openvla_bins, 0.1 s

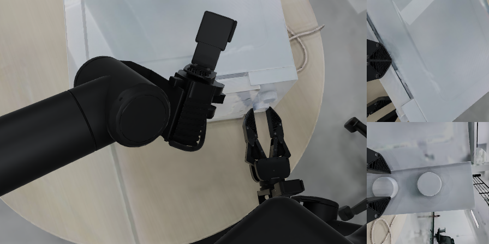R 182 -22 902, -13 -97 22, 99 -10 12, 37. L 40 -74 738, 16 -23 96, 94 34 -7, 0. Camera 979, 0 -23 -97

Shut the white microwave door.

128 128 128 131 148 123 64 128 128 128 128 128 128 0
